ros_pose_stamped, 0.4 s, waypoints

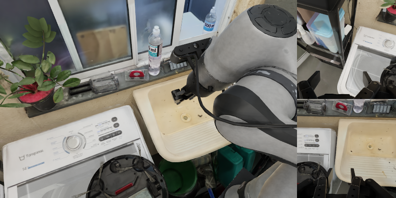R 346 -324 524, 36 -7 -93, -29 -96 -4, 42. L 355 379 613, 52 -1 -86, -1 -100 1, 88. Camera 148 0 994, 46 -40 -79, -66 -75 0
right_pose: {position: {x: 0.3455, y: -0.3235, z: 0.5243}, orientation: {x: 0.971, y: -0.147, z: 0.187, w: 0.010}}
right_gripper: {position: 0.0423}
left_pose: {position: {x: 0.3550, y: 0.3793, z: 0.6127}, orientation: {x: 0.963, y: -0.005, z: 0.269, w: 0.005}}
left_gripper: {position: 0.0884}

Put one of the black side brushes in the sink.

right_pose: {position: {x: 0.3543, y: -0.2096, z: 0.3940}, orientation: {x: 0.924, y: -0.378, z: 0.055, w: 0.002}}
right_gripper: {position: 0.0420}
